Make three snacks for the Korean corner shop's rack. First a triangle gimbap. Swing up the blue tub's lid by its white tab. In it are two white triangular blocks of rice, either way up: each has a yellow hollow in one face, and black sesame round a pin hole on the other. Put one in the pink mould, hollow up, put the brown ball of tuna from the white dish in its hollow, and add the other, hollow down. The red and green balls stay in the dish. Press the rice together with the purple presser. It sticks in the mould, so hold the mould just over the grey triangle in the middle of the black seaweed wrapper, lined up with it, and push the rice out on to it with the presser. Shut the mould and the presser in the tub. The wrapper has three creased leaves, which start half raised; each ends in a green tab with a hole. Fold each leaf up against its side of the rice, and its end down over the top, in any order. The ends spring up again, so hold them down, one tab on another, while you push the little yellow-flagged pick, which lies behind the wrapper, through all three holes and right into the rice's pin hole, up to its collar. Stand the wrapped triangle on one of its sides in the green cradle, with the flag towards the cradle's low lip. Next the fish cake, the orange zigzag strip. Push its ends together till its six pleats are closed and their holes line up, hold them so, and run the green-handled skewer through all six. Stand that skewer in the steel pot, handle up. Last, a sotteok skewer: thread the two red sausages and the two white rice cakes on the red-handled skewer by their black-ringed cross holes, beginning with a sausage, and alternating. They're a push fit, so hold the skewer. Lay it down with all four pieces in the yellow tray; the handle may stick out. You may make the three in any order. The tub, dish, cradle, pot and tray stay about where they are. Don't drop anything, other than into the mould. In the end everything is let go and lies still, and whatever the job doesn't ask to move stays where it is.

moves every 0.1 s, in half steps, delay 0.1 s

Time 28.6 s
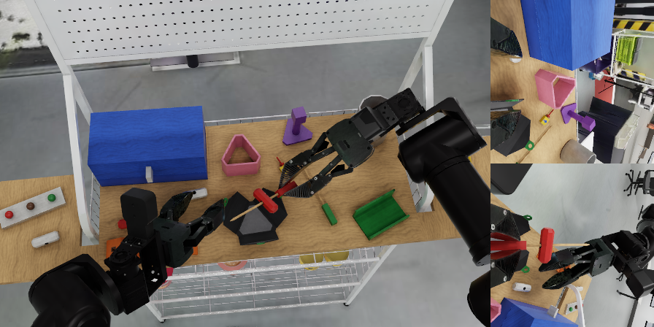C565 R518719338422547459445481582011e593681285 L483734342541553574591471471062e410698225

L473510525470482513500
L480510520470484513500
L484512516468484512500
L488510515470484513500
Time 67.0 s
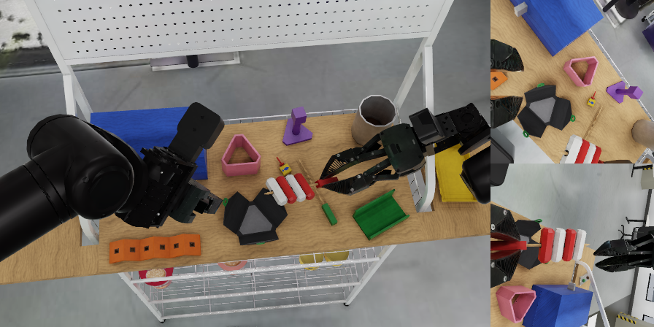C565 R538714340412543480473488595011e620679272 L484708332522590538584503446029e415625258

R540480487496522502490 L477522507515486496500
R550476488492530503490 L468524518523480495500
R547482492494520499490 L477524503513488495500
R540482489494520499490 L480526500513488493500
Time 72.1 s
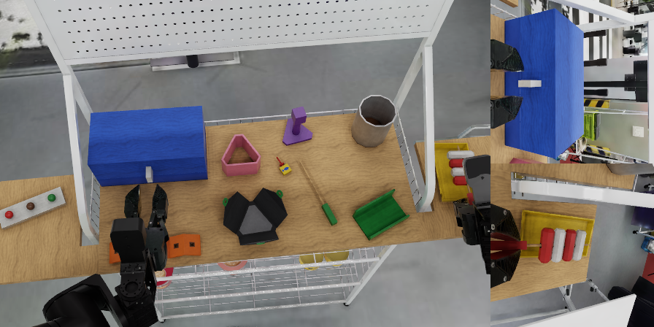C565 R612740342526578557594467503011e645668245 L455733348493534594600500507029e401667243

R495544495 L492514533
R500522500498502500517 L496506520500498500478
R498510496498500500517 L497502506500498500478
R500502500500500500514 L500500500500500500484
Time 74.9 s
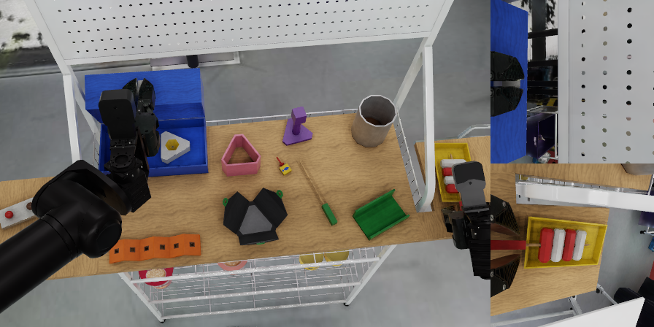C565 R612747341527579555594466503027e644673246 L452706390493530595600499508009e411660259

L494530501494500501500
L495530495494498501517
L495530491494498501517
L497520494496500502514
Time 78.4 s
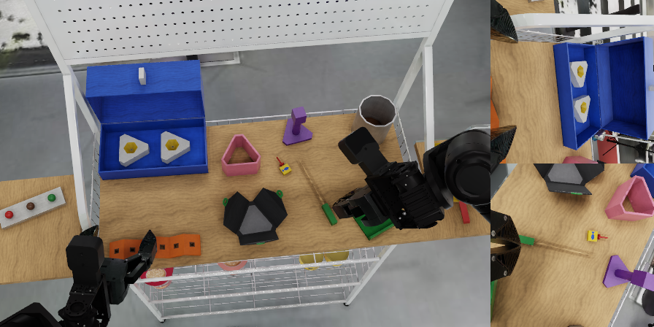C565 R546738339473591530579503562000e619678275 L444741329507553584600500492094e391661219

R432500492501478506500 L492544435492506501500
R453500492500486504500 L497530455494502499500
R453500492502486504500 L500512482
R443502491503480506500e486488514 L504502497
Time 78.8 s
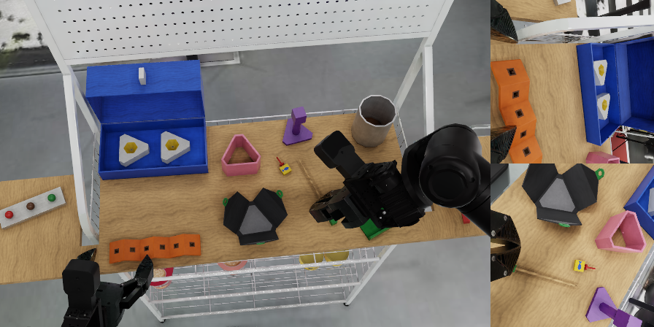C565 R535739338466590527571506571000e615676278 L443747320509556582599500489094e390661214

R425502483503476508500e482486518
R457500491504484502500
R453502486503484504500
R441504487505480507500
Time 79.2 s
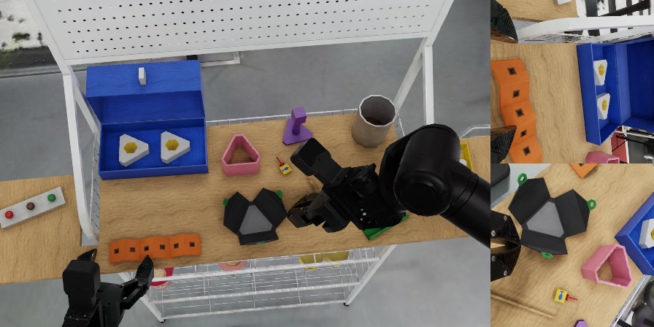C565 R523740336458588523560508579000e612675280 L443747320508556582599500490094e390661214

R426504477505476507500
R457500487503486504500
R457500487505486505500
R445504485507480505500
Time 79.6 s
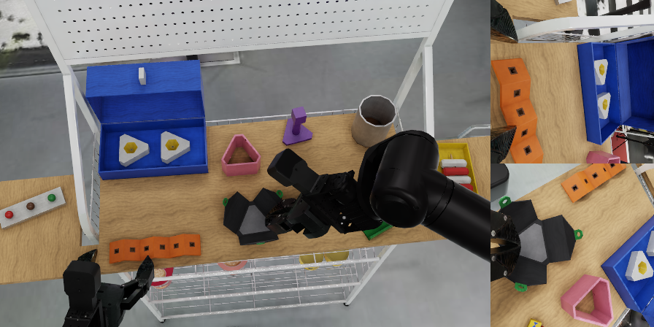C565 R512741333452585520549507587000e607676282 L443747319509556582599500489094e390661214

R427506473505474507500
R430506478507476507500
R432506480507476507500
R436506480505478507500
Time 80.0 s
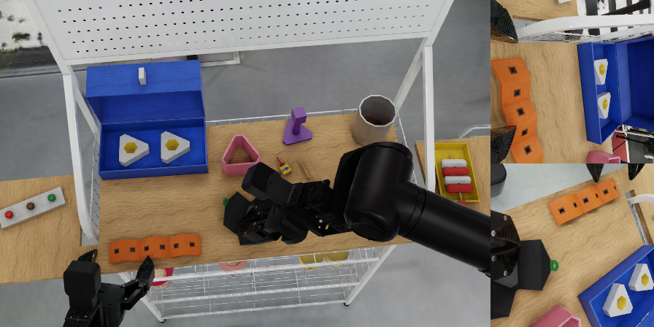C565 R498742329445582516534505594000e603677284 L443747319509556582599500489094e390661214

R459502489503488504500
R471504492504490502500
R468502494504488502500
R467502490504488502500
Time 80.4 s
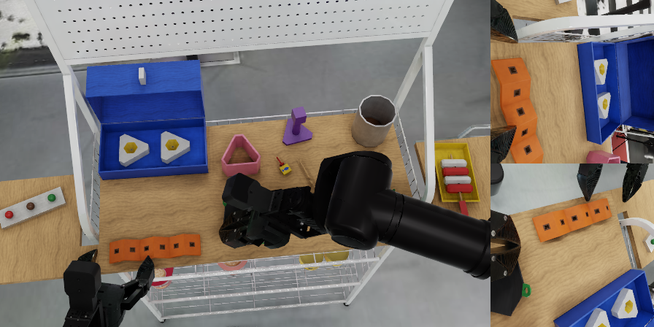C565 R489743326440579512523503597000e598677285 L443747319509556582599500489094e390661214

R474500495504492502500
R480502496502494502500
R484500498502496502500
R486500498502496502500
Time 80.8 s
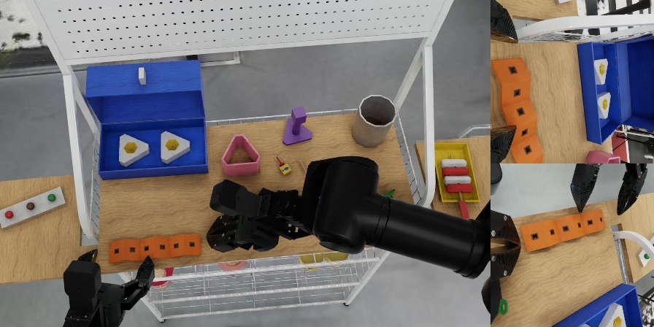C565 R483744324438578509517502599000e595677286 L443747319509556582599500489094e390661214

R486500498502496502500
R486500498502496500500
R486500498502494500500
R492498499
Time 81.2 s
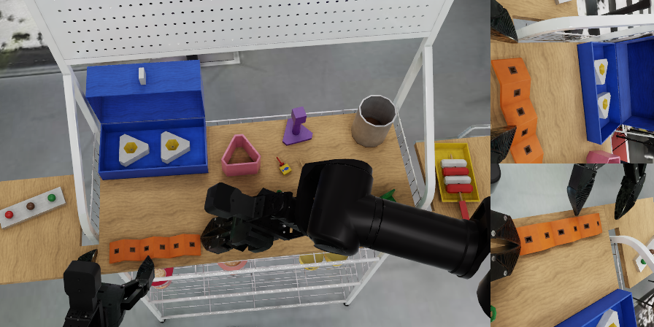C565 R480744323437577508514501599000e594677286 L443747319509556582599500489094e390661214

hold
R502498502
R502496502
R502496502
R502498502
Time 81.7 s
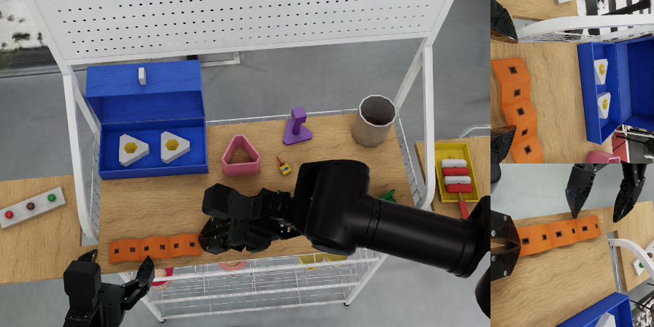C565 R480744323437577507513501599000e593677287 L443747319509556582599500489094e390661214

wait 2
R506512501 L504512497
R512526499 L509526491498498500500
R512538497 L505538491
R508540497496498500500 L503536494
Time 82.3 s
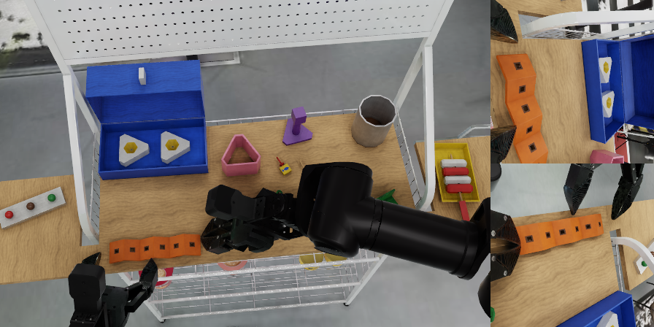C565 R481747324437577508513500599000e594678286 L444750319508557582599500490094e390662216

R496526498 L506522497
R488512499 L514510500
R478502495 L528500505
R480502498 L540500505
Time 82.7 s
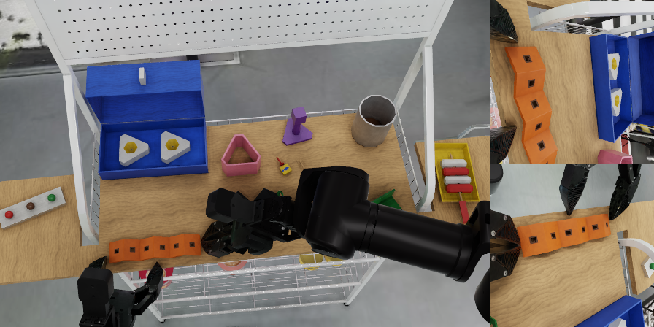C565 R480750323437577506512502599000e593679286 L447754318508557582600500490094e391665219

R478502497 L548500504
R478502495 L548500504
R480504496 L546500503
R480504496 L546500503
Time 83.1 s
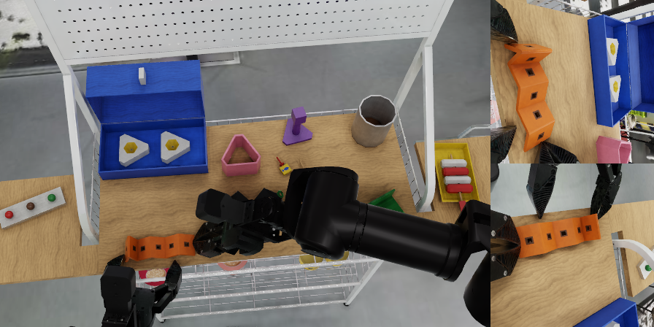C565 R476750323437577507512501599000e589680286 L456754319508557582600500490094e393668225

R482504496 L542500505
R484504496 L536500504
R486504496 L528500503e509518509
R492504497 L516500502e504514500
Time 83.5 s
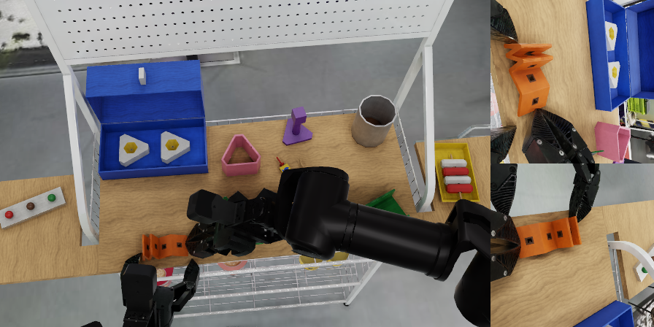C565 R473750323437577506512501599000e586680287 L464754320508557582600500490094e396671231

R494504497 L512500501
R494504497 L514500502
R492504497 L516498502
R492504497 L514500502
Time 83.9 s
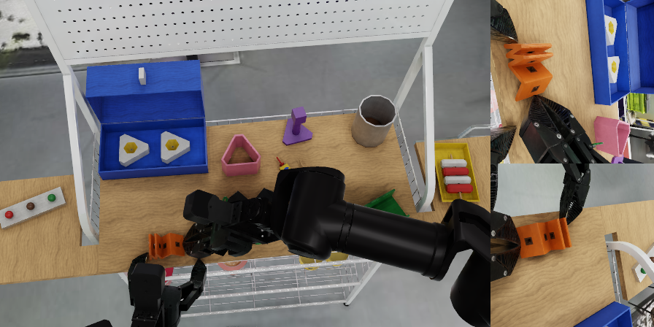C565 R471750323437577506512501599000e585680287 L467754320508557582600500490094e397673232

R492502497 L514500502
R492502497 L514500502
R494502497 L508500503
R496502498
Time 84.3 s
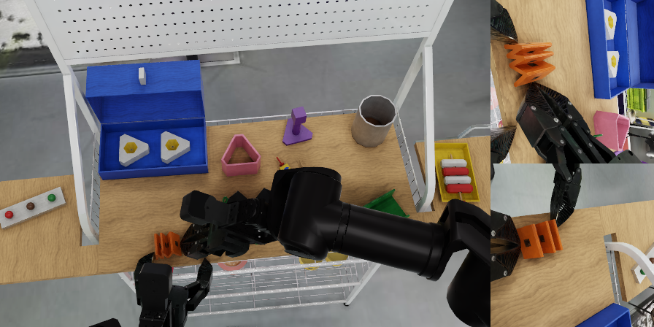C565 R470750322437577506512502599000e584680287 L470754320508557582600500490094e398674233

hold
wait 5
R522480505500506500500 L496494502502494500500
R543460509498510498500 L490486503504488500500
R550446516498512498500 L494482501504488498500
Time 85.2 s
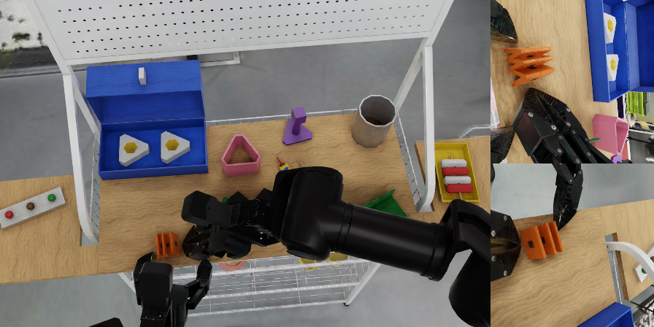C565 R473749322438578507515503599000e586680287 L468753321505557582600501494094e398674234

R552452518496518498521 L494482501504488498500
R562464522492524497521 L494482501504488498500
R556476521494522497517 L496484502504490498500
R556480519494524497507 L494486501504490498465
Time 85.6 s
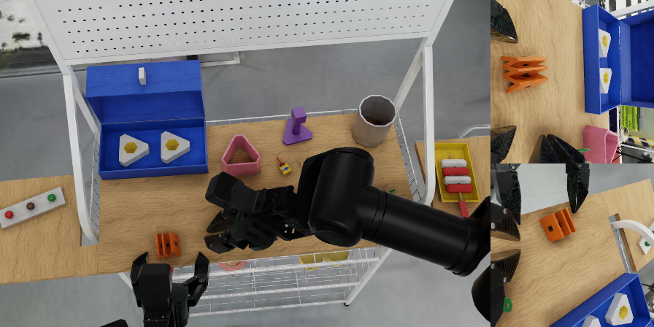C565 R485742326441580512529506596016e593678286 L466750321497554584600500503094e399676235

R563480516492526497500 L492490503504488500465
R558482521495522495500 L494492501504488500472
R558484519495522495500 L494494501504488498489
R564488518493528493500 L490494503504486498500
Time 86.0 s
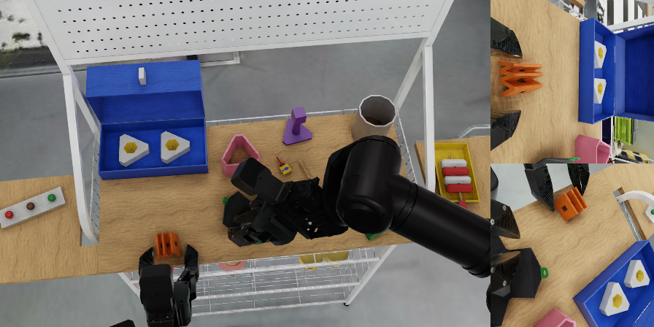C565 R497738328447583518544510589020e599679284 L464748321490552585599500512061e400677236

R562494520495524493500 L490494503504490500500
R558496517497522496500 L498496500
R571500516495528491500 L498500496
R563502514495524491500 L503500494
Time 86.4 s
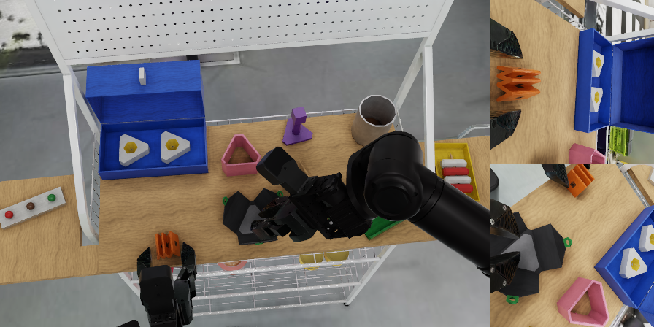C565 R509737331455586523560510579020e604680282 L463747321485550585598500517060e401679236

R561504513497524492500e533486492 L501500492
R571506515497526490500e539484491 L501500490e499508488
R565506514497522490500 L501500492e497508488
R559506511497522492500
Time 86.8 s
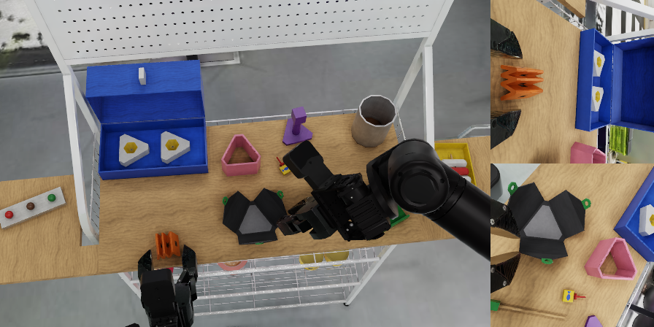C565 R523739333466590527574508567020e610679280 L463748320485550585599500517060e401680235

R565508512497524492500
R561510509497522492500
R534504506499512494500
R526504503498510496500
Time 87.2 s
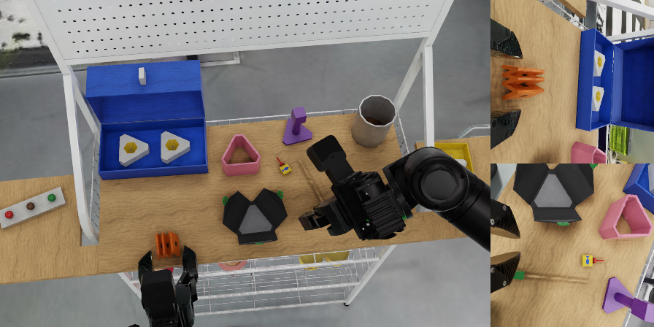C565 R534740335475592530584505555020e614678278 L464747320485550585599500517060e401680235

R530502506498512496500
R534504506498512496500
R524504505498508496500
R522502505498508496500
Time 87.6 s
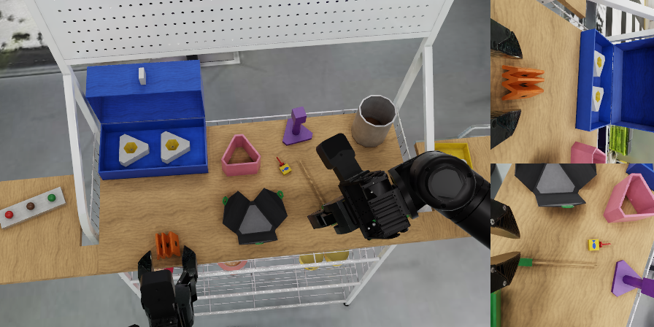C565 R539741336480593530587503548020e616677277 L463747320485550585599500517060e401680235

R520500504498508498500
R519500506500506498500
R517500506500506498500
R518500504500506498500
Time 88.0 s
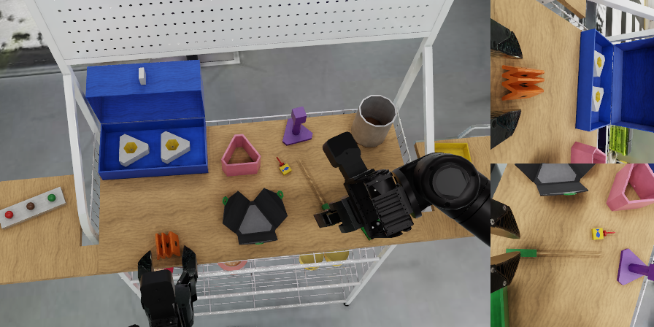C565 R542741336483594530590502544020e617677276 L463747320485550585599500517060e401680235

R514502502
R508500501 Le499508492
Le499508492
hold
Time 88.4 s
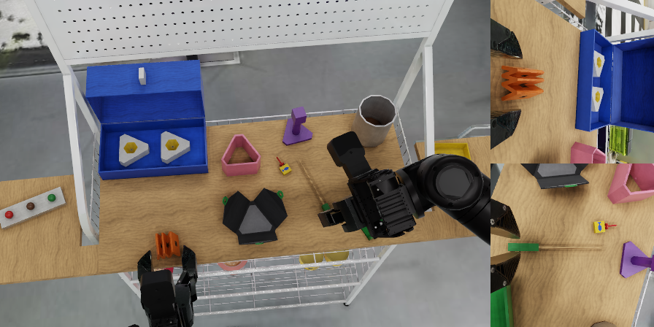C565 R544742336484594530590501543020e618677276 L463747320485550585598500517060e401681234

hold
hold
hold
hold
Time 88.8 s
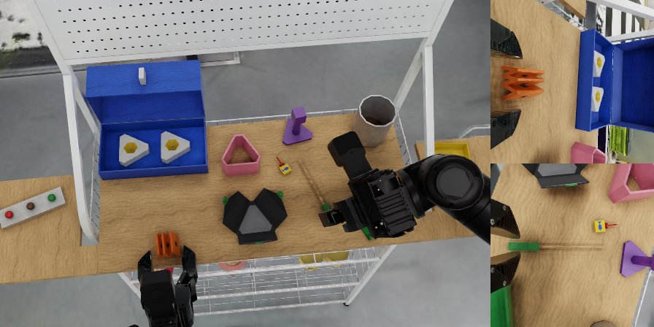C565 R545742336484594530590501543020e618677276 L463747320485550585598500517060e401681234

hold
hold
R497516508
R495528511
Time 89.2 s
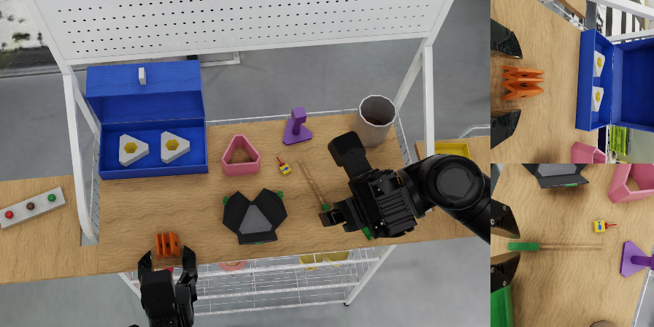C565 R545742337484594530590501543020e618677276 L463747320485550585599500517060e401681234

R493534505 L500498500
R494530503 L500498500
R496520500 L500500500
R496516500 L498500498502498500483
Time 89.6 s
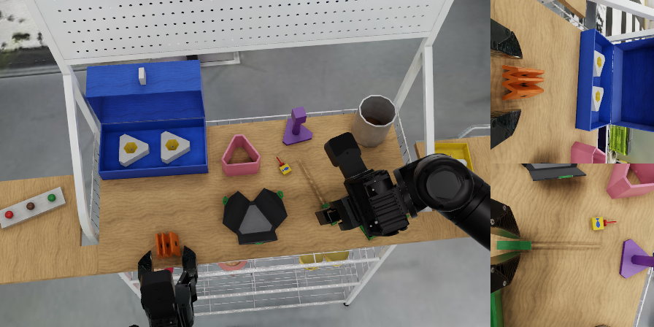C565 R544746339484594531591501542020e616679276 L464747320485550585599500517060e401681234

R498518502 L498500498502498500483
R496520500 L502502496500500500487
R496520500 L502502496498500500495
R496518500 L502502496
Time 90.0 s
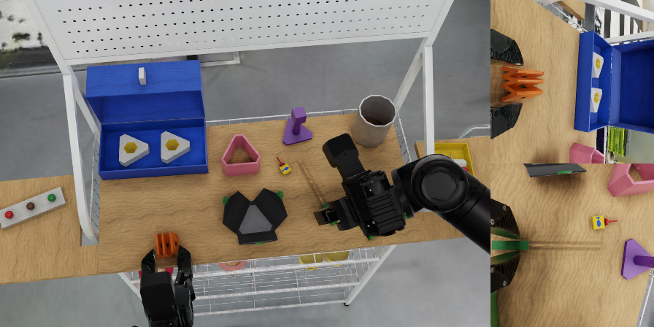C565 R543749340484594531591501542020e615680276 L463747319484550585598500518044e401681233

R498512498500500500480 L502500496500500500489
R498506498500500500480 L502498498500500500490
R498504496498500500486 L502500496500500498477
R500504498498500500489 L502502498500500500482e499506490
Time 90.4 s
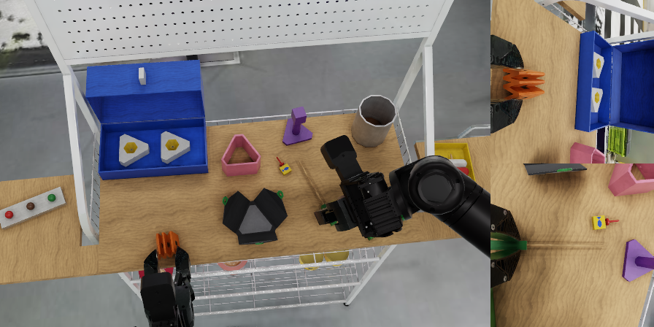C565 R543751340484594531591501542011e615680276 L463747319484550585598500518030e401682233

R500504498500498500489 L500502498500500500488
R500504498500498500489 L500502498498500500490
R500504496 L498502498498500500490
R500502496 L498502498500500500490
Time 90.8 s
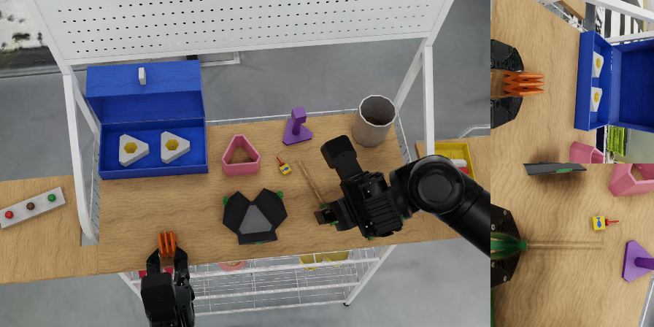C565 R543751340484594531590501543011e615680276 L464747319485550585598500518029e401682232

R500502496
hold
hold
hold
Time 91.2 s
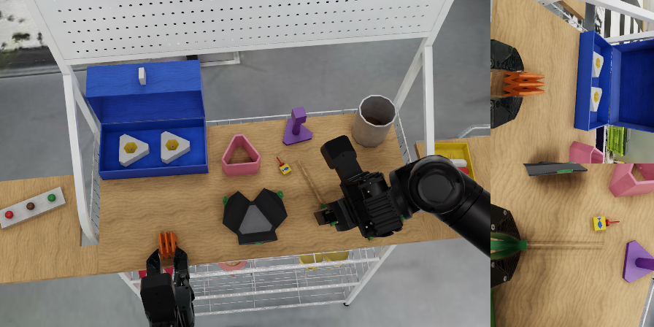C565 R543751340484594531590502543011e615680276 L464747319485549586598499518029e401682232

R492466503502492500490 L500478502
R481430506504486500490 L502454504500502502490
R465416520512476503490 L509440525508510503490
R451428522513468506490 L515442544511514505490
R447438520513466506490 L514448550513514508490
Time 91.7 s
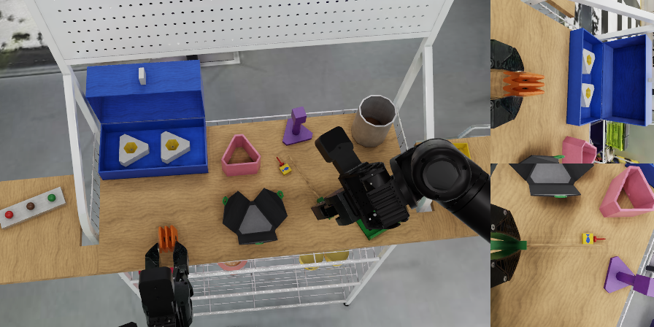C565 R539740341479593531584501555011e613676279 L464740321487548587599502514029e399679232

R447436522513466506490 L516448552513516506490
R449436520511466505490 L514452550513516506490
R448434518513466506490e487448525 L510452552513514508490e498492504
R452442516514468504490e496444518 L512452552513514508490e500494504
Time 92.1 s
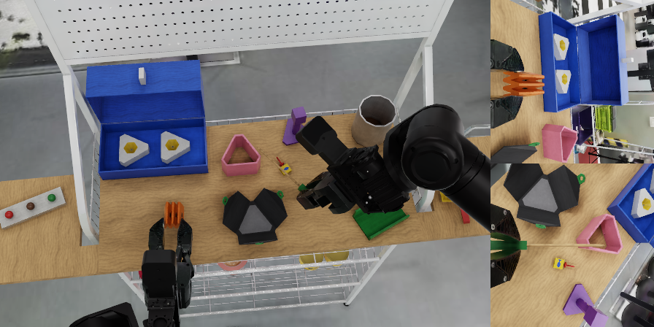C565 R529730344468590531567499574011e609670284 L468732330495541591600506502028e399675234

R460454515514466502490 L512452550513516508490
R465470510512466503490 L514454550513516508490
R467480504512464503490 L512450552515514508490
R478492501512468501490 L512454548513514506490
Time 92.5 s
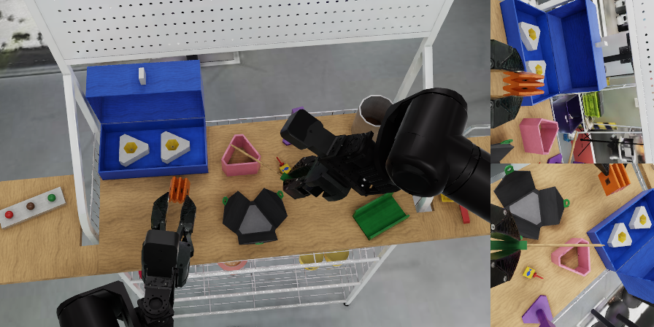C565 R521723346458586529547494588011e609663286 L470724340504534594599512492028e399673236

R482496500510474501490 L511460540511512505490
R486498500508478501490 L508466533509510505490
R492494503506488501490 L508476519506506503490
R488492503504492500490 L506478517506504503490
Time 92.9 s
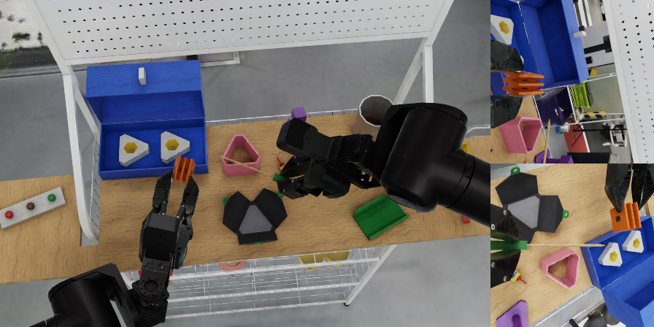C565 R518724346453585526531489594011e611660285 L472719346510529595598516485028e399672238

R479490506504492502490 L510478517506506503490
R477490505504492502490 L508476519506506501490
R481490506504492500490 L506478517506504501490
R481490506504492500490 L506480517506504501490
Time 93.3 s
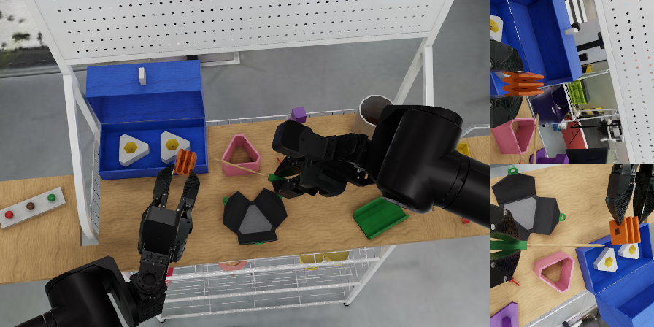C565 R515724346452584524527488596011e610659286 L473716349513527595597518482028e399671238

R481490506504494502490 L508480515506504501490
R483492506504494502490 L506478515506504503490
R485492504 L507480511
R490492503 L505484509
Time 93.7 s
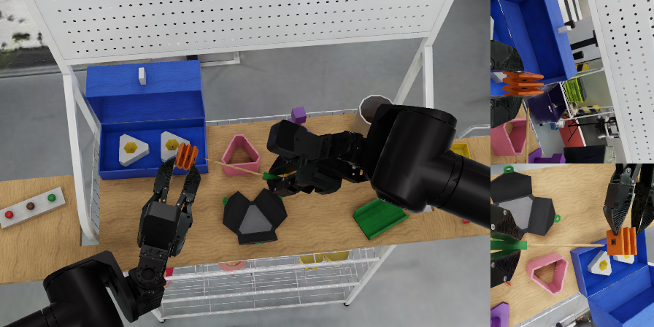C565 R513723347450583523523486596011e609659286 L473715351515526596596519480028e399670239

R494490503 L505490505
R496490503 L505490505
R496490503 L503490504
R496494503 L504490502
